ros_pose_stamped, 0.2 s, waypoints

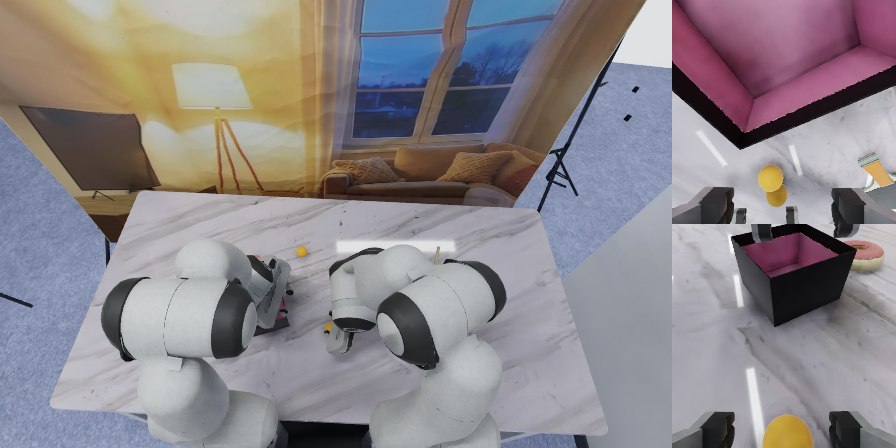R 310 1 76, 9 58 -81, 98 -17 -1, 53. L 352 136 121, -7 -58 -81, 99 -16 3, 53. Camera -106 -9 1217, 57 1 -82, 5 -100 2
right_pose: {position: {x: 0.3097, y: 0.0012, z: 0.0762}, orientation: {x: -0.729, y: -0.609, z: -0.235, w: 0.205}}
right_gripper: {position: 0.0528}
left_pose: {position: {x: 0.3518, y: 0.1362, z: 0.1211}, orientation: {x: 0.727, y: 0.614, z: -0.224, w: 0.210}}
left_gripper: {position: 0.0532}

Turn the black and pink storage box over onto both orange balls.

right_pose: {position: {x: 0.3084, y: 0.0249, z: 0.0885}, orientation: {x: -0.755, y: -0.586, z: -0.232, w: 0.183}}
right_gripper: {position: 0.0475}
left_pose: {position: {x: 0.3607, y: 0.1752, z: 0.1302}, orientation: {x: 0.743, y: 0.598, z: -0.233, w: 0.190}}
left_gripper: {position: 0.0483}
